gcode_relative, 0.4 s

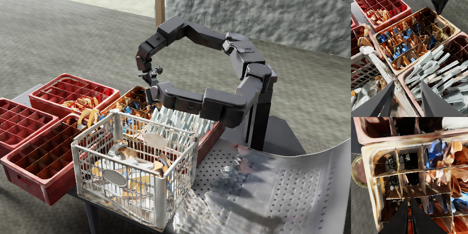R 495 -101 231, -25 18 -95, 64 77 -2, 4. L 508 271 370, 29 -69 -67, -94 -34 -7, 39. Camera 540 1632 1198, -8 -82 -56, -99 10 0

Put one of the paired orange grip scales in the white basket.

T1 G91 G1 X7.4 Y-1.8 Z-40.9 A-8.6 B0.7 C8.7 S17.0
T2 G91 G1 X0.0 Y0.0 Z0.0 A0.0 B0.0 C0.0 S39.9
